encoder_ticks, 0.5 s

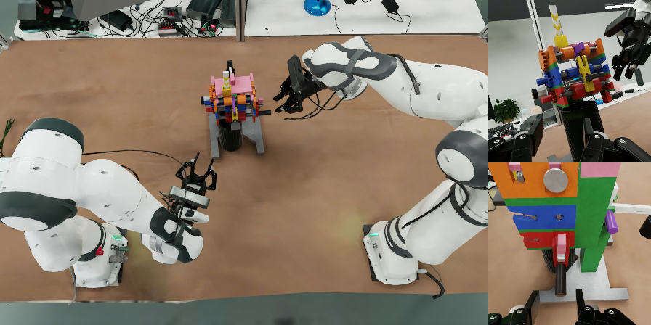R joints 49 5 -18 -128 60 135 -107, 446 -121 236, -6 68 -73, 100 10 0, 45. L joints -59 15 -34 -161 112 78 -155, 247 134 214, 92 -36 15, -31 -92 -26, 44. Camera -177 3 1172, 39 0 -92, -1 -100 0
2604,2099,1843,592,2726,3586,834,45,1375,2214,1665,221,3318,2935,283,44

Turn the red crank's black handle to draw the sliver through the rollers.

2608,2128,1852,605,2755,3592,817,44,1375,2214,1665,221,3318,2935,283,45
